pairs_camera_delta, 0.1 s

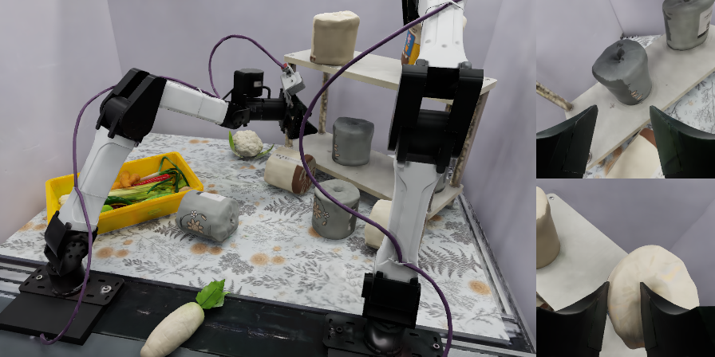R 327 -350 807, 18 -32 93, 97 -11 -23, 35. L 114 -157 1009, 97 -3 23, 18 76 -62, 64. Camera 597, 0 -86 -52

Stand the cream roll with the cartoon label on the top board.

R: grip=-35 | L: rotation rx=-0.1 ry=+0.0 rz=+0.1 grip=+1
